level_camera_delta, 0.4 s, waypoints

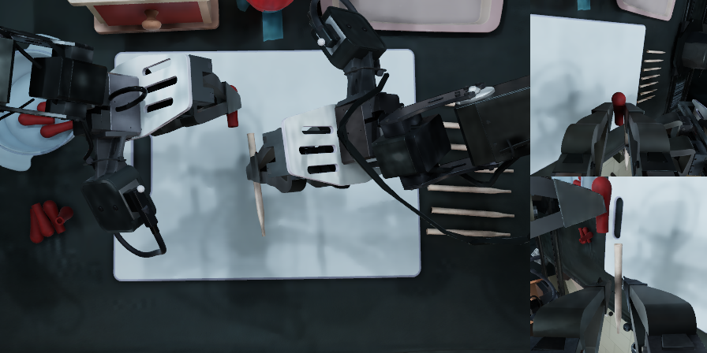R 8 565 43, -68 72 -9, 72 69 9, 5. L -28 563 107, 69 72 -1, 72 -69 7, 9. Camera 714, 2 100 7, 100 -2 0

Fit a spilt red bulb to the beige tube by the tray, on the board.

R494491498500499503495 L510494504500499497491
